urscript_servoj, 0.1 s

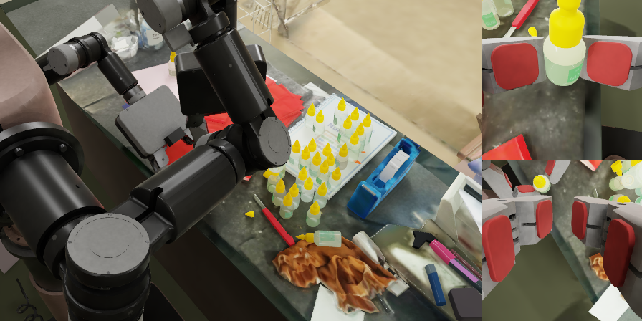R joints -15 104 -133 97 69 -134 -148, 347 -174 230, 8 12 -99, 86 -52 0, 26. L joints -97 -109 149 -106 -15 75 17, 335 -136 59, 12 -80 -59, -99 -15 1, 0. Camera -62 -719 986, 42 50 -76, 76 -64 0
servoj([-0.2570, 1.8129, -2.3292, 1.6895, 1.2031, -2.3353, -2.5770]) # right
rq_move(194) # right
servoj([-1.6899, -1.8984, 2.6002, -1.8521, -0.2613, 1.3125, 0.2957]) # left
rq_move(255) # left

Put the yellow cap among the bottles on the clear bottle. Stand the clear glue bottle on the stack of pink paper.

rq_move(180) # right
